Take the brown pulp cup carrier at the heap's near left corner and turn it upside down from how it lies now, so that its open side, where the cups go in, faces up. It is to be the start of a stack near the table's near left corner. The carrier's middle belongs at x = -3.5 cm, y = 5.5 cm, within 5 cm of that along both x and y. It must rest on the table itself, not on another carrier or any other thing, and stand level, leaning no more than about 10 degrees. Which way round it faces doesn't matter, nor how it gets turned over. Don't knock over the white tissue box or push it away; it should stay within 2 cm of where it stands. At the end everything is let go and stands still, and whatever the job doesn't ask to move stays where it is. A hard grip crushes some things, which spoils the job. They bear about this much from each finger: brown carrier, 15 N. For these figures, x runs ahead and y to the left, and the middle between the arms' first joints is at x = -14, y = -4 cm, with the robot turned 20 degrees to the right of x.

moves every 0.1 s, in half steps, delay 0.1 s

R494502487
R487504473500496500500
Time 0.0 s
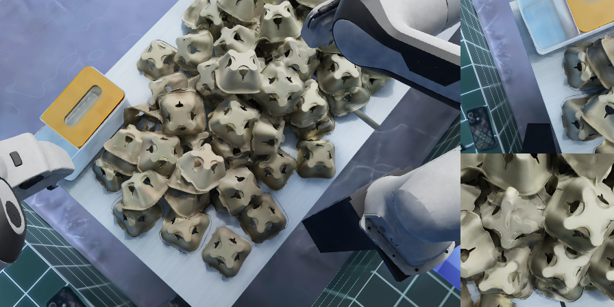C576 R549674352502600500587498550078e607587252 L414672275499600498586501551079e473586176

R468508435500492500500
R452514397500488500500
R436522352498486502500
R429528327500484502500
R430532315500484502500
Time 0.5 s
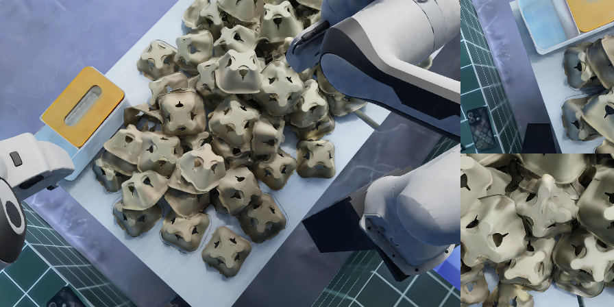C576 R541675339502600500583499556078e611589249 L414672275499600498586501551079e473586176

R434534312502484502500
R436538316500484502500
R437540320500484502500
R435544324500484500500
R434548329500484500500
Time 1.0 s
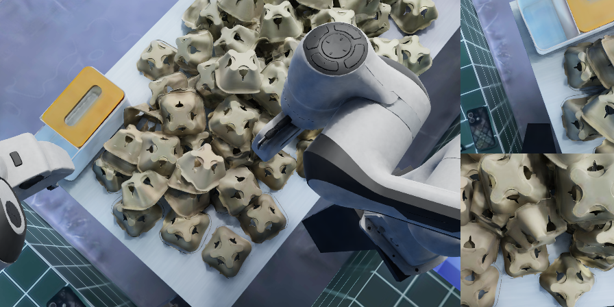C576 R525681305501600500574499567078e623595246 L414672275499600498586501551079e473586176

R428554331500484502500
R424560334498482500500
R420564332496482498500
R416564329496482496500e378436542
R417562337493486495500e363438538
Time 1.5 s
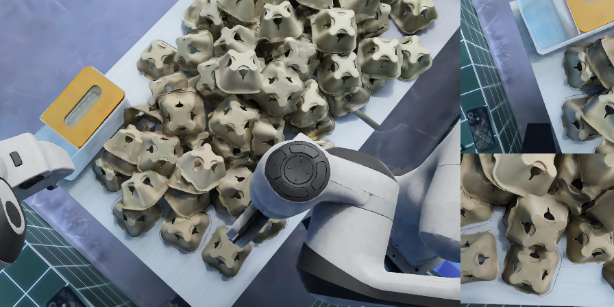C576 R513688275498600503564499577078e623592252 L414672275499600498586501551079e473586176

R422560346491488495500
R438550382489492495500
R452540415489496495500
R469528455491500495500
R479520478495502495500
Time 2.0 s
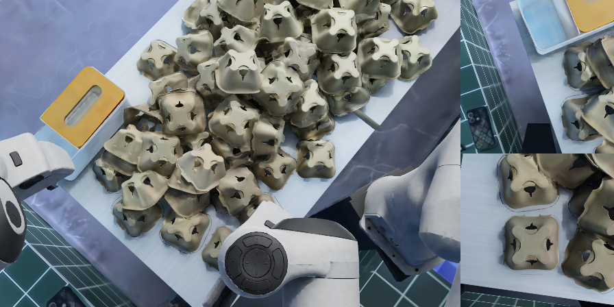C576 R502696251498600502557500582078e606585256 L414672275499600498586501551079e473586176

R487514491
R491510495
R494508497
R494508499
R496508498
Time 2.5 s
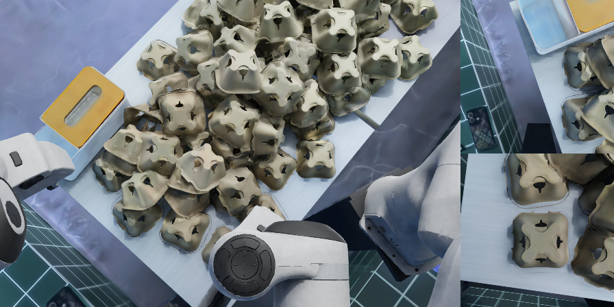C576 R501697250500600500557500582078e602584258 L414672275499600498586501551079e473586176

R496506498
R498504500
hold
hold
hold
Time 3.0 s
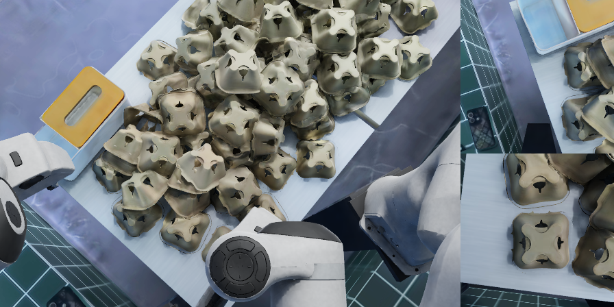C576 R500698249500600500558500582078e600584258 L414672275499600498586501551079e473586176

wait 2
R500502502500490502500
R498508504500480502500
R497522508500454500500
R499538512498432498500
R498554518498406498500
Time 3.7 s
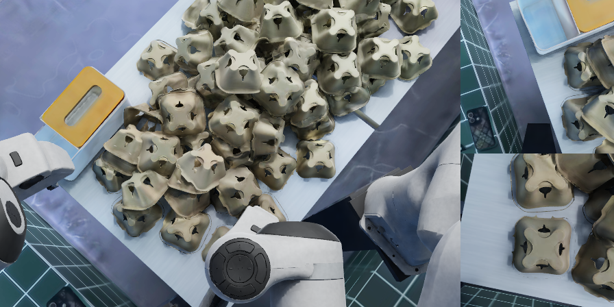C576 R499699250499600501548499588078e598583259 L414672275499600498586501551079e473586176

R499566522496392496500
R499574524496382496500
R499576522495378495500
R500576520495376495500
R500576518496374496500
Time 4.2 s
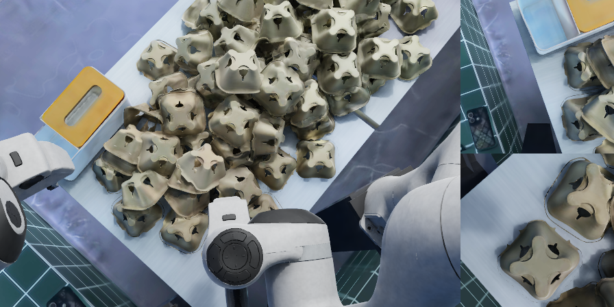C576 R497709254499600502481498598078e585581267 L414672275499600498586501551079e473586176

R500570518496384496500
R500566518498394496500
R500552518498418496500
R500540516498440496500
R499524512498464498500
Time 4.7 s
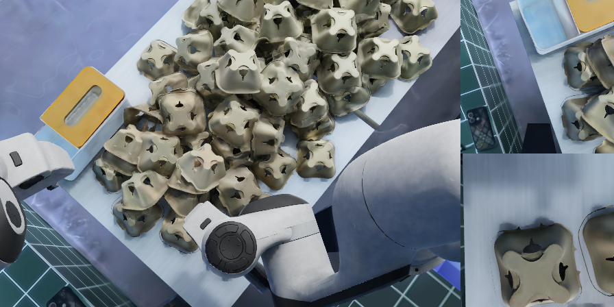C576 R497720256499600501425499566078e571583276 L414672275499600498586501551079e473586176

R499512508498480498500
R499504506498488498500
R499502508498492498500
R499502508500494500500
R499502508
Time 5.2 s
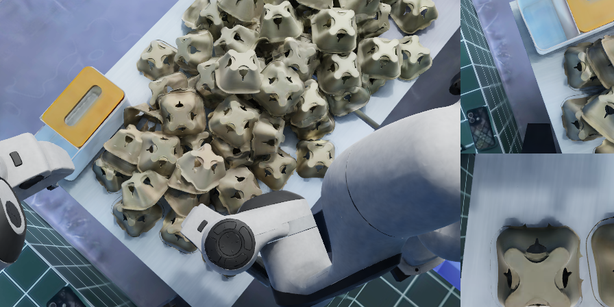C576 R497722257500600500418500558078e567583278 L414672275499600498586501551079e473586176

R501502508
R501502506
hold
hold
hold
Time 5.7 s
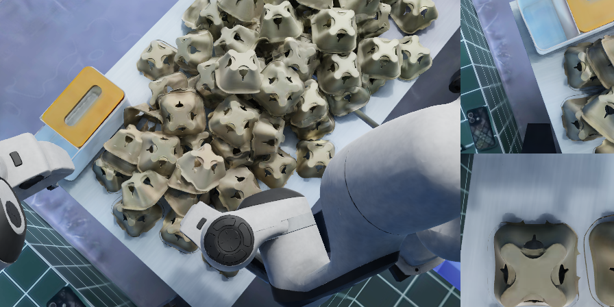C576 R497722258500600500417500556078e567583278 L414672275499600498586501551079e473586176

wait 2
R500506496
R499512494
R497534490
R494552485498506498500
R492574481498508498500
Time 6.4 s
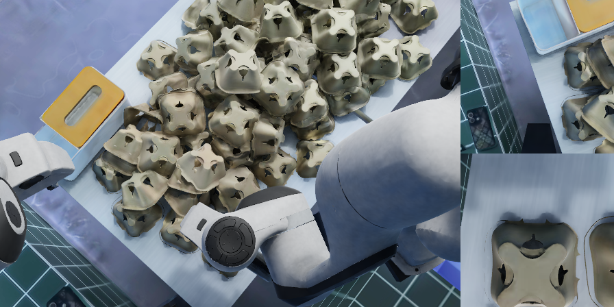C576 R497724258499600501416498554078e564585280 L414672275499600498586501551079e473586176

R490588481496508496500
R490590483496508496500
R490588485498508496500
R488568487498508498500
R485548490500506500500
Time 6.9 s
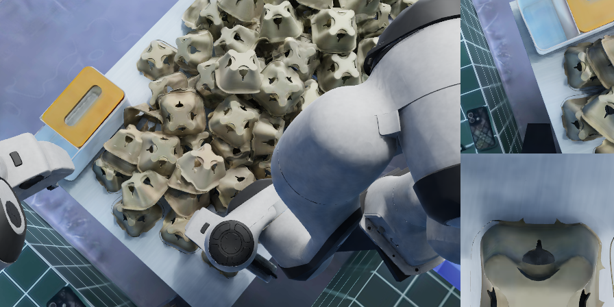C576 R497738257500600500417500555078e549592285 L414672275499600498586501551079e473586176

R483524490
R483508492502506502500
R485500494502506502500
R487496493502506502500
R487496495
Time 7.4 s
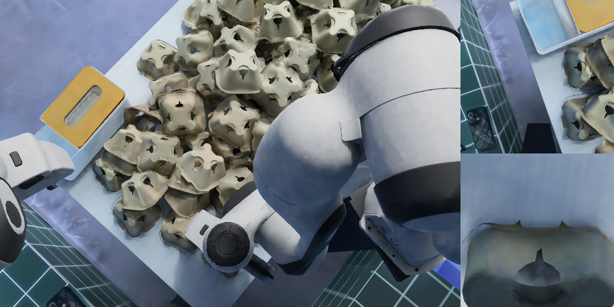C576 R497744256501600499417502556078e542596285 L414672275499600498586501551079e473586176

R489496495
R491496495
R494498499
hold
hold
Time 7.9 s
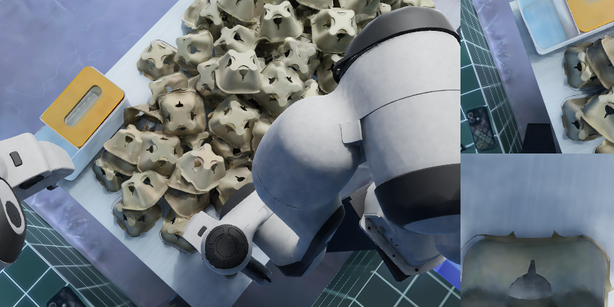C576 R495743255500600499418501558078e542596285 L414672275499600498586501551079e473586176

hold
hold
hold
R502500500500498500485
R500500500500498500485
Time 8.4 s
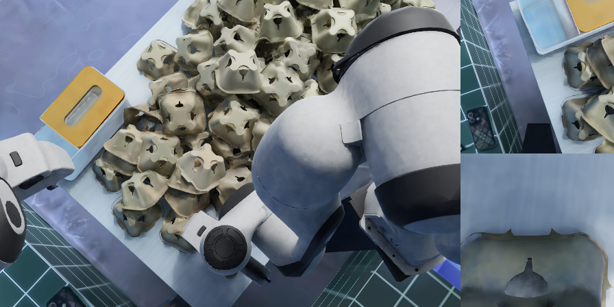C576 R495743256501600500418500558071e542596285 L414672275499600498586501551079e473586176

hold
hold
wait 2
R500500500500500500496
hold
hold
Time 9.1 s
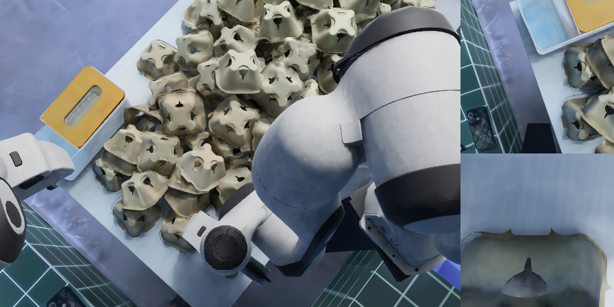C576 R495743256501600500418500558061e542596285 L414672275499600498586501551079e473586176

hold
hold
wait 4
R500486500 L507498505502500498462
R500472500 L515496510504500496462
R501430506 L535490524510500485479
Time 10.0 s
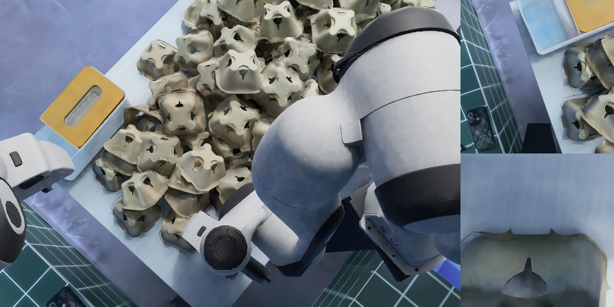C576 R495743256501600500418500558061e544595285 L414672275499600498586501551051e472586176

R502390516 L555484540515500474500
R507350543493502511500 L568478548522502463509
R516326571490502519500 L571476552525502457500
R528328601478506537500e760424363 L568476550527502453500
R534330623468512550500e766444366 L566478549527502453500
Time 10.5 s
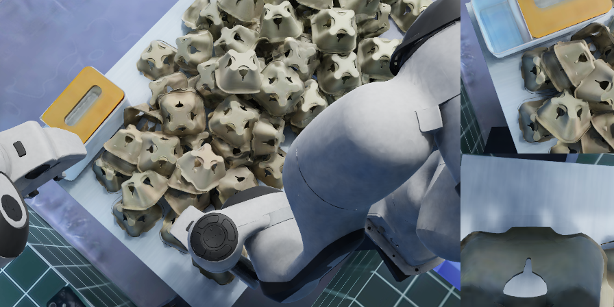C576 R491726255499600493420504559061e558587284 L424670282516598510584481551039e469587174

R532334637455516566500e755462394 L564480547527502453500
R527330646441520581500e747476423 L562480547527502453500
R520330651431522595500e730486453 L560482547529502452500
R514330651422526606500e711492475 L558486548529502452500
R505336650417528616500e679498497 L558490548529502452500
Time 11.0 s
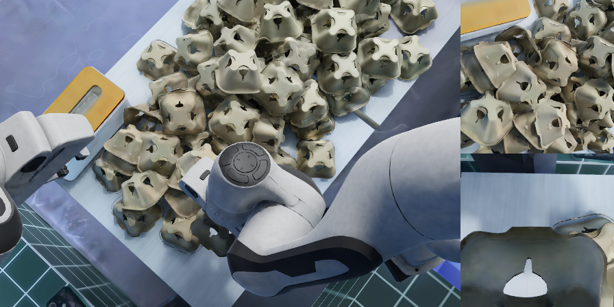C576 R493711271484596478424502565061e580581274 L436665290544585527573448545039e462587172

R497342647414530623500e643500514 L558496550527502453500
R485354649416532625500e594500531 L562498551527502455500
R475366652422534622500e546498549 L565500553527502455500
R462384659430536611500e486498568 L571502558527500457500
R454410660440534594500 L575506560525500459500
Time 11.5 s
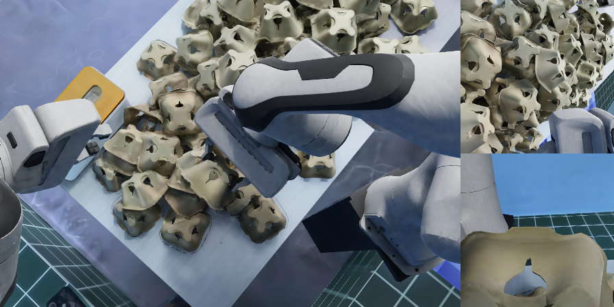C576 R491690292437554445434500575060e593580278 L448661298568561540553421532039e454586174

R433444633454528570500 L577516559517500472500
R408468607460522555500 L575524558510500483500
R408492571472514537500 L564532551503500494500
R419506548483510524500 L556534546
R447514530491508513500 L549536543
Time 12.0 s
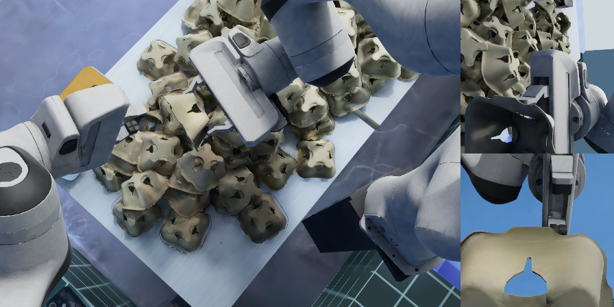C576 R480676313416505446446501584060e582581290 L462662306577545545538411524039e449583181

R470510518497508508500 L545536543
R485506510501506506500 L543534543
R491502505503506506500 L543534541
R495500505503506506500 L537530538
R495502505503506506500 L532528536
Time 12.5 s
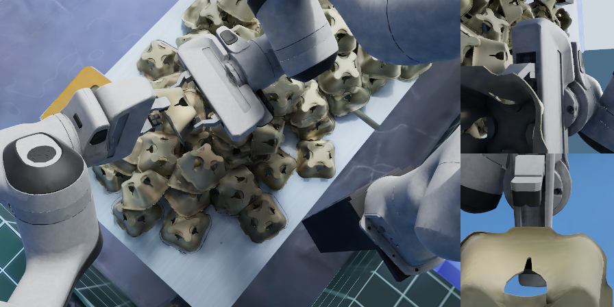C576 R475678315416501446446502584060e575583295 L470667311577545545538411524039e448582188

R496502504502506504500 L522522530
R498504502 L513516525
L506512519
L506510517
L506508515
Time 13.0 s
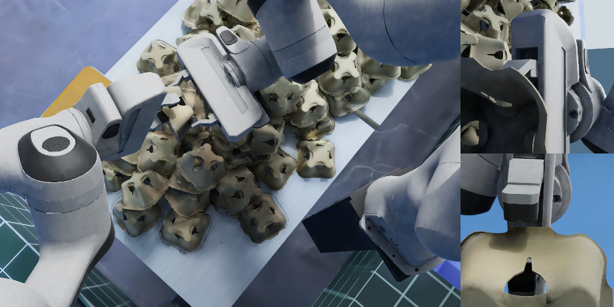C576 R474678316414500448448500586060e574583295 L473669313577545545538411524039e449581193

L506510515
L506510513
L503508510
L503504506
hold
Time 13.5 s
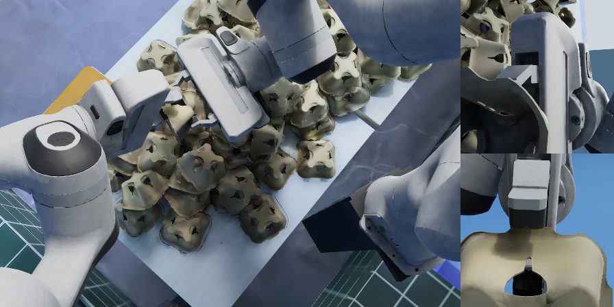C576 R474678316414500448448500586060e574583295 L473670315576546545539411524039e449581195

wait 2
L500498496
L500498496
L500498496
L500498496
L500498496
L500498496
L500498496
L500498496502500500462
L500498498502500500462
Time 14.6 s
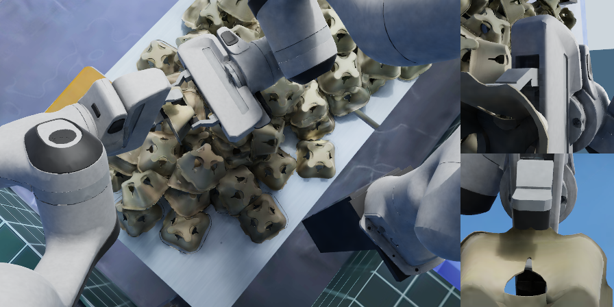C576 R474678316414500449449500586060e574583295 L474670315576546545539411524031e449581196

L500498498502500500478
hold
L502498496
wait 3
R500502500500500500519
R500502502500500500519
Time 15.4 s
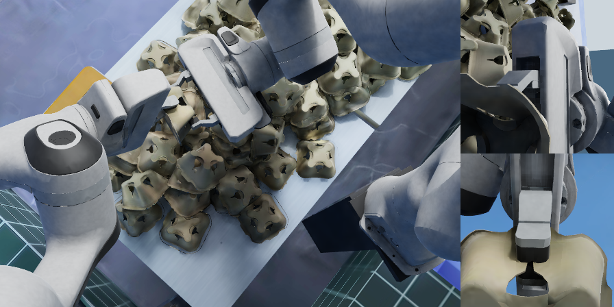C576 R475678315414500449449500586063e575583294 L473670315576546546539411523002e449581195

R509500507500500500511
R520500512
R548496529
R573492542
R603482556 L505512493496502504499
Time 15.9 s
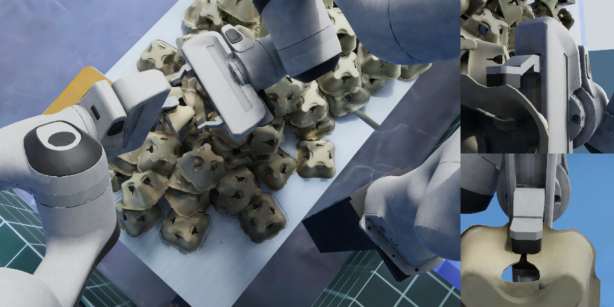C576 R477679318413501450450500587078e576582295 L474670315576546546539411523002e449581195

R622470564 L511520487493502511499
R620462561496496502500 L521538473487504528499
R613456551494496503500 L530552460481508544499
R584462532494494501500 L536558449475510561499
R560468517494494501500 L538556443472512570499
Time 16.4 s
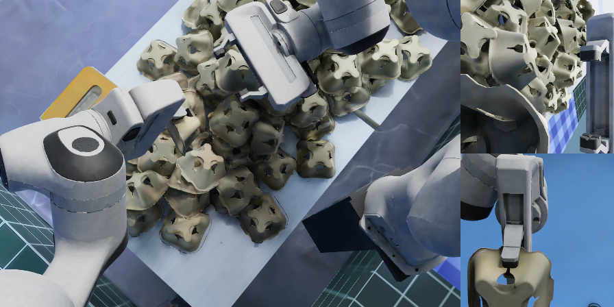C576 R497675331413502452452497587078e584581294 L477676311571558541551419527002e451581194

R534478502494492499500 L534552444473512576499
R519486494492492499500 L528550446473510578499
R513492490492492499500 L520548449473508578499
R511494493494492499500 L514548450473508578499
R511494493494492499500 L511548452473508580499
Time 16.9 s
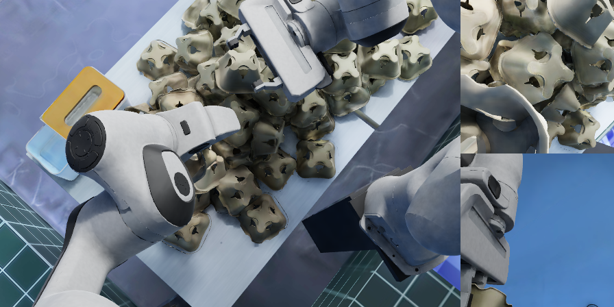C576 R501672333412501452452497588078e588581292 L485686300538590520585457531002e458581190

R509494493494492499500 L510548450473508580499
R508494497494494499500 L510548448471508580499
R506496501 L512548448471508580499
R502496502 L518550448471506578499
L524554447469506578499
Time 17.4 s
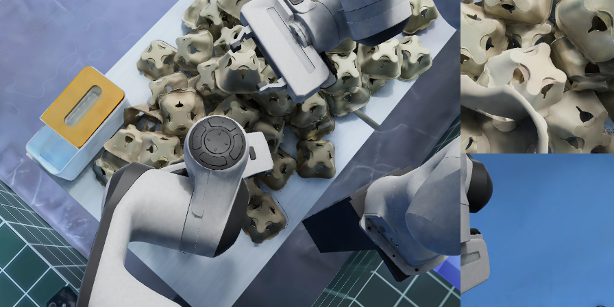C576 R503672332414500449449500586078e589581293 L489696288489599503596510525002e469582190

R496498502 L535572434475504561499
R496498502 L545588420481502544499
L545604406487500524499
L538614395489498513499
L525624388495496507499
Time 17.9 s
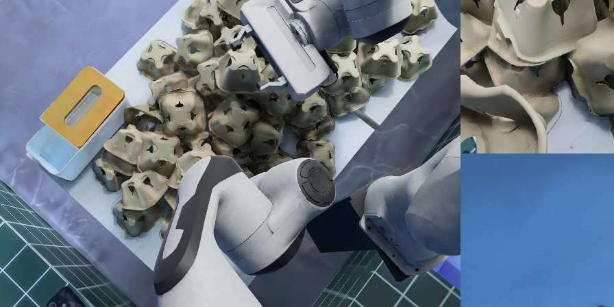C576 R503671332414500449449500586078e589581293 L496711270457590493588544518002e474582200

L517632385
L508632392498496496499
L506628397493494493499
L506610413491492489499
L506594429489490491499
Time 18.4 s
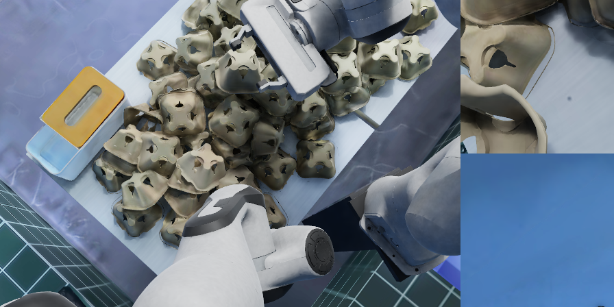C576 R503671332414500449449500586078e589581293 L495732251452588497586548517002e470584223

L507570455491492493499
L511550477495494495499
L515534494
L517526506
L517518510e495524543
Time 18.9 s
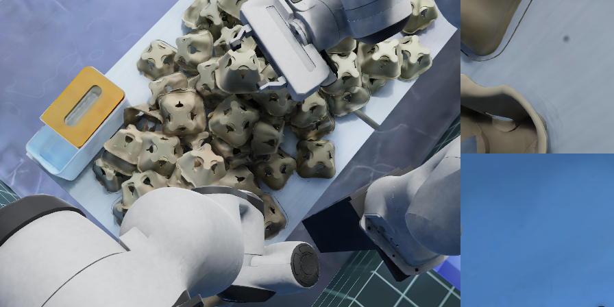C576 R503671332414500449449500586078e589581293 L494742242455589490587546517002e467590242

L515514510
L513512509
L511512509
L511510511
L509510509
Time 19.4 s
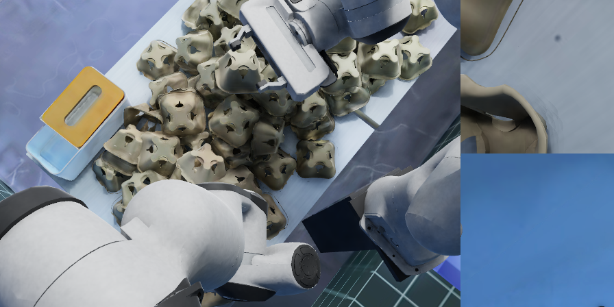C576 R502671332414500449449500586078e589581293 L495743242456589491587545518002e467592245

L505508505
L500504504
L496502502
L496500502
L496498500
